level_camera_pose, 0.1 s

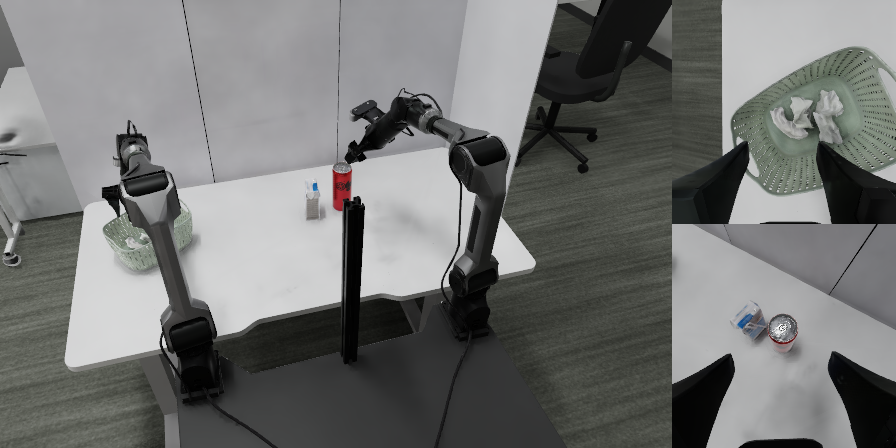R 69 776 1150, -45 79 42, 68 -1 74, 93. L -515 866 1008, -26 96 9, 92 22 32, 66. Camera 1013, 0 67 74, 100 0 0
R517694537455579542568499574093 L371716502474596509592522532066

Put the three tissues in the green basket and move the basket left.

R517694537455579542568499574094 L373713502476597510593520530067
